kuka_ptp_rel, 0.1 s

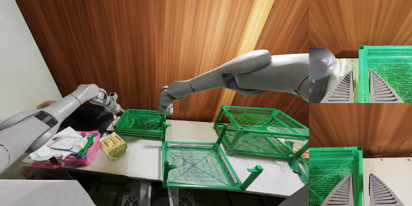R joints 12 -14 -126 -75 152 -4 -48, 463 -58 143, 57 -6 -82, -10 -99 0, 41. L joints 35 42 39 -70 -65 58 12, 505 318 142, 63 -7 -78, -11 -99 0, 41. Base. Camera -235 24 659, 87 1 -50, 1 -100 0

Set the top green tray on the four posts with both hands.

R: PTP_REL {A1 -0.74, A2 0.37, A3 -0.20, A4 0.81, A5 -0.23, A6 0.08, A7 0.38}
R: GRIP(42.2)
L: PTP_REL {A1 0.27, A2 -0.17, A3 0.44, A4 0.58, A5 0.52, A6 -0.89, A7 -0.50}
L: GRIP(41.3)
